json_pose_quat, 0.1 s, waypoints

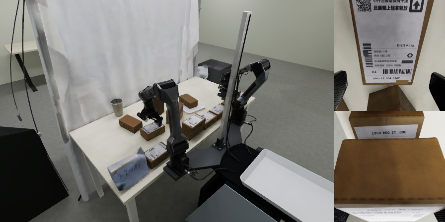R 146 -438 130, 1 -59 -80, 100 2 0, 83. L 322 173 100, 0 -25 -97, 100 -7 1, 98. Camera -414 759 815, 60 -57 -56, -69 -73 0
{"right": {"position": [0.146, -0.438, 0.130], "rotation": [0.225, 0.667, 0.677, -0.218], "gripper": 0.083}, "left": {"position": [0.322, 0.173, 0.100], "rotation": [0.092, 0.725, 0.676, -0.088], "gripper": 0.098}}

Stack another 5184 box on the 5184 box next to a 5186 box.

{"right": {"position": [0.144, -0.440, 0.129], "rotation": [0.225, 0.667, 0.673, -0.226], "gripper": 0.069}, "left": {"position": [0.323, 0.173, 0.101], "rotation": [0.085, 0.728, 0.675, -0.089], "gripper": 0.099}}
